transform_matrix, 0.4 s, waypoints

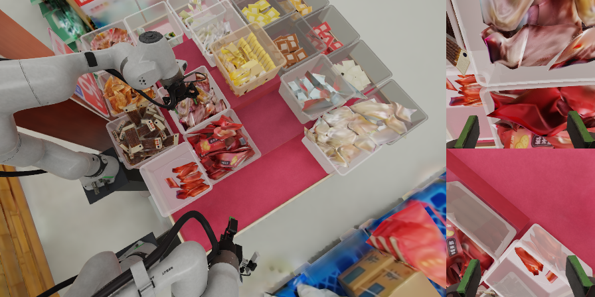R 463 -308 257, 29 36 -89, -73 -52 -44, 87. L 559 227 266, -1 -25 -97, 100 -1 -1, 91. Camera 531 -180 1072, 9 19 -98, 86 -50 -2
right matrix: 0.616 -0.734 0.286 0.463 -0.779 -0.516 0.356 -0.308 -0.113 -0.442 -0.890 0.257; gripper: 0.087
left matrix: 0.008 1.000 -0.009 0.559 0.967 -0.010 -0.253 0.227 -0.253 -0.006 -0.967 0.266; gripper: 0.091

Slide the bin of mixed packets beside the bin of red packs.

right matrix: 0.616 -0.734 0.286 0.463 -0.779 -0.516 0.356 -0.308 -0.114 -0.442 -0.890 0.257
left matrix: 0.000 1.000 0.001 0.528 0.972 0.000 -0.236 0.236 -0.236 0.001 -0.972 0.298
